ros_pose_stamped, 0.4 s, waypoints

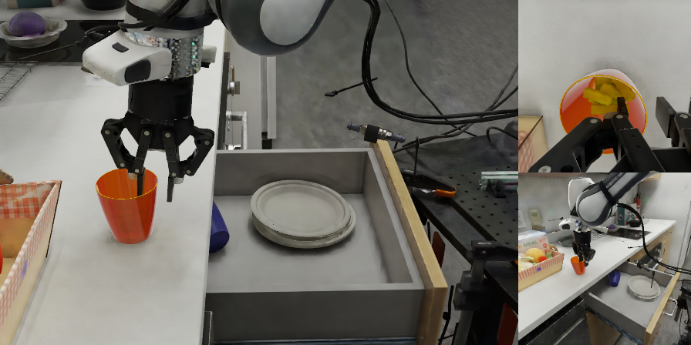R 686 11 267, 12 -4 -99, -95 30 -13, 33. Camera 774 715 713, -26 -81 -52, -95 31 0
pose: {position: {x: 0.6859, y: 0.0114, z: 0.2674}, orientation: {x: -0.591, y: 0.804, z: -0.051, w: 0.039}}
gripper: {position: 0.0331}

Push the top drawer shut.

pose: {position: {x: 0.6812, y: 0.0130, z: 0.2874}, orientation: {x: -0.591, y: 0.804, z: -0.054, w: 0.039}}
gripper: {position: 0.0376}
